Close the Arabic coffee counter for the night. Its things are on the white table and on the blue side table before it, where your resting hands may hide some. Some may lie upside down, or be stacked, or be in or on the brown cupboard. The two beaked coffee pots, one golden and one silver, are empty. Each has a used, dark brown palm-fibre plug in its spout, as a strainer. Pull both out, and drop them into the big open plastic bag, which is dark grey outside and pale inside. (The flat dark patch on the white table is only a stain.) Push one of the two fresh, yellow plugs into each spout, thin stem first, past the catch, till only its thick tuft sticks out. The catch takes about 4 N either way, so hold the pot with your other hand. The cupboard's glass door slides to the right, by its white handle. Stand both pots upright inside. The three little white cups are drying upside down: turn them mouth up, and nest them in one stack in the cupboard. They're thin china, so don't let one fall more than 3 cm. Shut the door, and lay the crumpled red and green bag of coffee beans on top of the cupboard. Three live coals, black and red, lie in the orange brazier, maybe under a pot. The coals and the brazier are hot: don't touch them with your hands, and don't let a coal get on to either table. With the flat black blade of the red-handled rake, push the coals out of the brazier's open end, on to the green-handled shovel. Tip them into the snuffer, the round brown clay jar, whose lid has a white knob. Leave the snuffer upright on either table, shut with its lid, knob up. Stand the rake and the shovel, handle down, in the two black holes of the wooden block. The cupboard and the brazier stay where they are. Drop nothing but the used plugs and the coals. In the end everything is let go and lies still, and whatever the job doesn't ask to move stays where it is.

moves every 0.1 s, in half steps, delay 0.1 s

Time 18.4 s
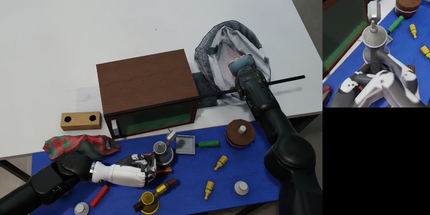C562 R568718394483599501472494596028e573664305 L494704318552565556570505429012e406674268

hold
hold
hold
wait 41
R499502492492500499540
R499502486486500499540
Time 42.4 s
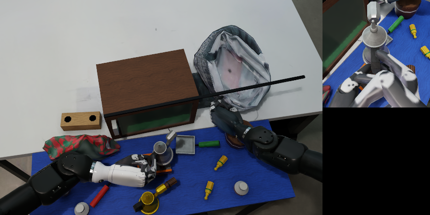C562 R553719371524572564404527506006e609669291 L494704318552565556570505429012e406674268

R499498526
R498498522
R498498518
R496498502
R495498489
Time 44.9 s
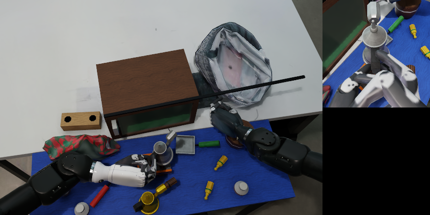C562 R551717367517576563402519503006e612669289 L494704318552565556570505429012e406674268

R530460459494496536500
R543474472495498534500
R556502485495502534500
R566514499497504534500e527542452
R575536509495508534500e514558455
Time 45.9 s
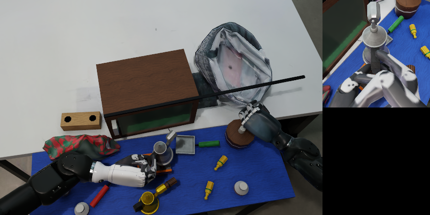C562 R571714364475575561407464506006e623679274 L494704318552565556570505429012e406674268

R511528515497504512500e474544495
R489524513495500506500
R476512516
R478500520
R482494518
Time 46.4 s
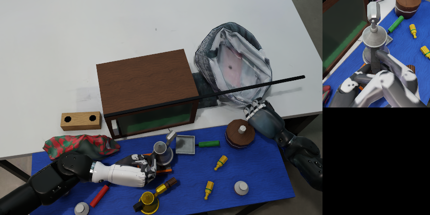C562 R575718369472574561410458510006e619685274 L494704318552565556570505429012e406674268

R483496514
R485498513
R483500514
R483498514
R482496516
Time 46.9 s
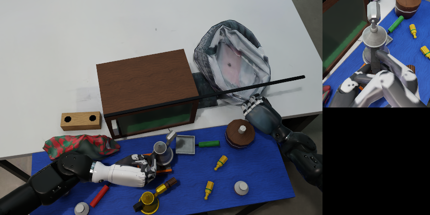C562 R573718372472574561410458510006e616686277 L494704318552565556570505429012e406674268

R485496511
R487496505
R490496501
R492496501
R492496501
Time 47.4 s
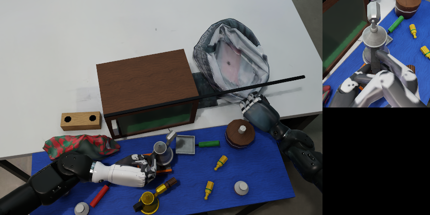C562 R572718374472574561410458510006e614686278 L494704318552565556570505429012e406674268

R492498501e496508498
R494498499
hold
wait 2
R510500483 L476490484500498498492
R518500464500502498500 L453480467498494496492
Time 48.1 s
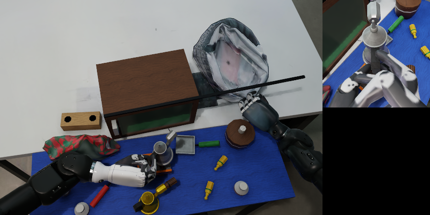C562 R571718374470574561410457508006e614686278 L494703317552565555570505429012e405673267

R523502468 L456484474498492496492
R511490469499496492500 L455486471498492496492
R487476465499490488500 L452482461497494494492
R479466464499488488500 L448480459497494494492e458498438
R471464467499490490526 L445482464498494496492e460498436
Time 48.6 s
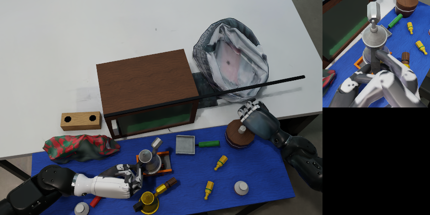C562 R568715365470575559408460504006e620685273 L484698309553563557573500432012e395670257

R461460472501492490526 L448484461498494496492
R449456471503490492513e513486495 L448486459496492496492
R466466483503494494500e506492497 L463488472498494498492
R464474482502496496500 L465490472498496498492
R454476479503496494500 L459484468498496496492e477494445
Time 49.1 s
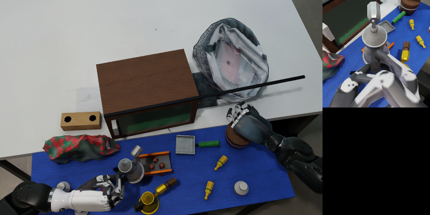C562 R558708358470577557406465498024e624681272 L473694302552562559576497436012e387667244

R436470472503492494500 L452482461496494496492e474490435
R453474483502494496500 L463492472496494498492
R451474485502494496500 L461494470496494498492
R443478484503496494500 L455484465497494494492
R426472477504492496500 L448482459496494496492
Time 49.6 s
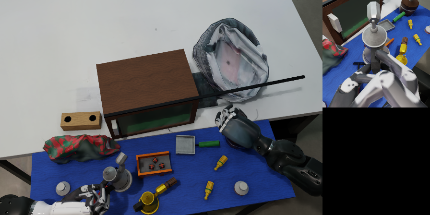C562 R547704353472578556405470495024e623680274 L464690294553561560578493438012e383664233

R447478485504494498500 L465492472e489492453
R447480487504494498500 L470494475498496500492e492498455
R439484488505494494500 L469490471498496496492
R421480482507492495500 L461490464496496496492
R443482488504494498500 L472496479
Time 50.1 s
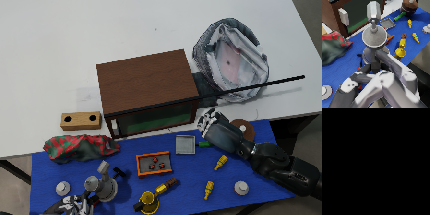C562 R534701349473578556404474490024e617681278 L455686287552560561580489441012e380660222

R441484490504494498500 L489502491e500506478
R435490492507496495500 Le501518486
R419486488507494495500
R441486488504494498500 L500504496
R440484492506494499500e458518518 L500502496
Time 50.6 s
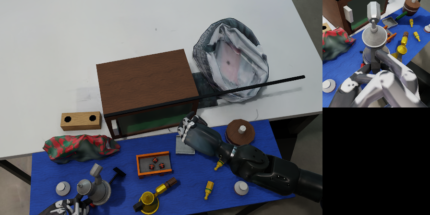C562 R519700346473578557404478485024e609683284 L452686286551560561581489443012e380660218

R432492495509496495500e446520521
R416494492506496497500 Le503518490
R412490491506494497500 Le503522488
R412490491508494497500
R412488491510494497500
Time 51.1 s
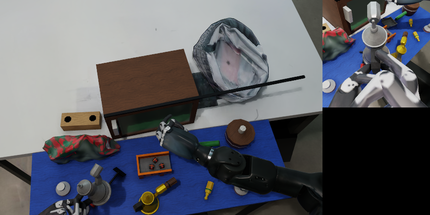C562 R504700344475576560403483481024e597686289 L452685285552560561581489442012e380661217

R438490492506496499500
R440488494506496499500
R432490495511496495500
R420492494511496495500
R440490492506496499500 Le503514494
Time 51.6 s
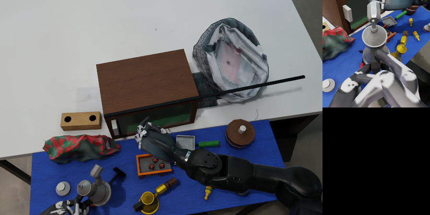C562 R489700343476574563403489477024e584688294 L452686285551560561581489443012e380662217

R444490494508496497500 Le503516492
R444494496511498495500
R444494496508498497500
R448492493508496499500
R468492499506498499500
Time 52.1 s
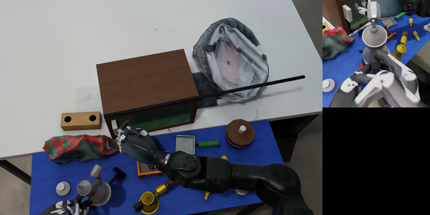C562 R475700341476570567404494473024e572688296 L452686285552560561581489443012e381664216

R474496499506500499500
R478496504508500499500
R478500502506498499500
R480498502506498499500
R482496502506498499500
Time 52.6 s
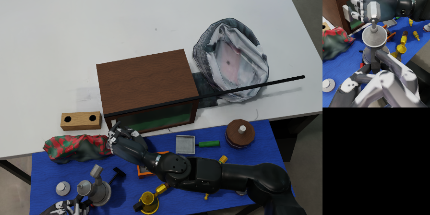C562 R471701341477568569404496472024e567688296 L452686285551560561581489442012e381664216

R482496502
R482496502506500499500
R486496501506500499500
R492494501
R496492504
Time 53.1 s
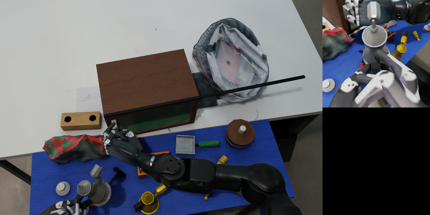C562 R467701341477566571404499471024e564688296 L452686285551560561581489442012e381664216

R500494504
R500494504
R500494504
R500494502
R500496502
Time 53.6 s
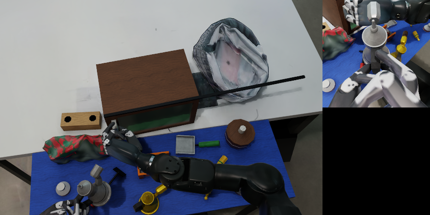C562 R467701341477566572404499471024e563688296 L452686285551560561581489442012e381664216

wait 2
R499514508
R496530518
R496532518
R497530512
R498518504498500500473
R500510500498500500473
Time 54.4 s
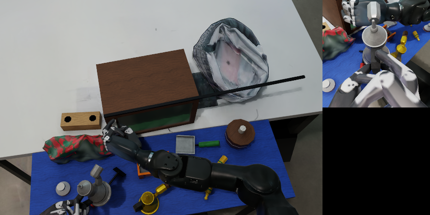C562 R466705345478565573404499471019e561689295 L452686285551560561581489442012e381664216

R498506496498500500490
R498506496498500500490
R498506496498498500490
R524504502
R547502509
R571502515
R581502518
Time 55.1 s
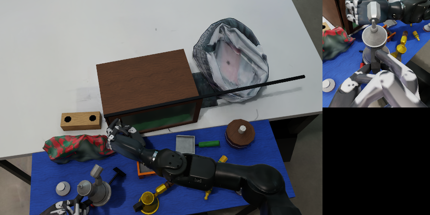C562 R470705346477565572404499471014e565689295 L452686285551560561581489442012e381664216

R565502514
R565502514
R575502517
R569502515
R573502515
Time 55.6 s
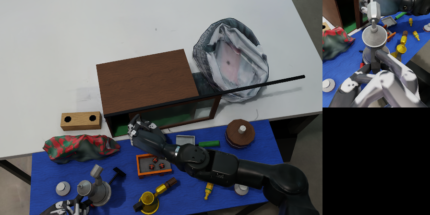C562 R487705350477565572404499470014e580687295 L452686285551560561581489442012e381664216

R579502516
R569504513
R571504515
R579502518
R571502515
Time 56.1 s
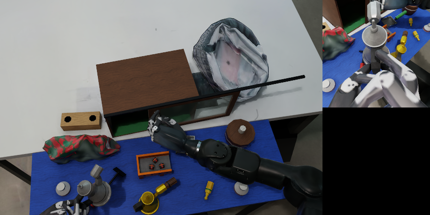C562 R500705353476565572405499470014e591685293 L452686285551560561581489442012e381664216

R573504515
R579504518500504500490
R573504515
R575506515
R575504515
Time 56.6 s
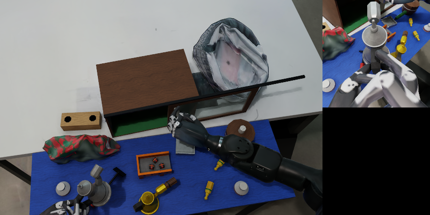C562 R514705356476565572405498470014e601683289 L452686285551560561581489442012e381664216

R559506512
R549506511
R545504511
R536502506
R528502505
